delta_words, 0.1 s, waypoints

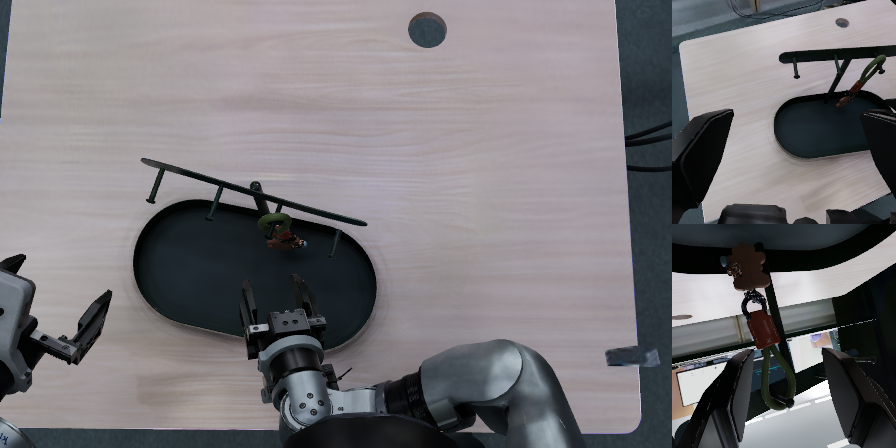R -68 919 134, -26 53 81, -96 -24 -15, 45. L -246 777 115, 33 57 75, 92 -3 -39, 82. Camera 1065, 0 98 21, 100 0 0

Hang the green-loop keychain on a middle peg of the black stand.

R left 2 up 19 near 18 tipnear 6 tipleft 5 open 1 L right 0
